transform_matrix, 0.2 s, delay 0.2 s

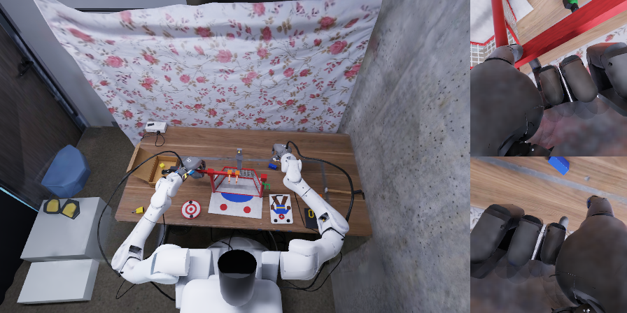R 667 -194 187, 12 23 -97, -93 37 -2, 39, tips -42 -137 237, -41 -185 237, -13 -139 139, 5 -144 129, 24 -149 124. L 527 187 235, 15 -26 -95, 99 8 13, 9, tips -50 159 220, -51 177 222, -25 148 130, -6 152 122, 13 163 111. Camera -184 -19 1426, 56 3 -82, 3 -100 -1
right matrix: -0.356 -0.927 0.117 0.667 -0.899 0.374 0.227 -0.194 -0.254 -0.024 -0.967 0.187; gripper: 0.039; thumb: -0.042 -0.137 0.237; index: -0.041 -0.185 0.237; middle: -0.013 -0.139 0.139; ring: 0.005 -0.144 0.129; little: 0.024 -0.149 0.124
left matrix: -0.045 0.988 0.146 0.527 0.961 0.083 -0.264 0.187 -0.273 0.128 -0.954 0.235; gripper: 0.009; thumb: -0.050 0.159 0.220; index: -0.051 0.177 0.222; middle: -0.025 0.148 0.130; ring: -0.006 0.152 0.122; little: 0.013 0.163 0.111

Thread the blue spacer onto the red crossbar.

right matrix: -0.409 -0.903 0.129 0.700 -0.875 0.428 0.226 -0.228 -0.259 -0.021 -0.966 0.092; gripper: 0.042
left matrix: -0.046 0.988 0.145 0.527 0.961 0.083 -0.264 0.187 -0.273 0.127 -0.954 0.236; gripper: 0.000; thumb: -0.050 0.158 0.220; index: -0.051 0.176 0.222
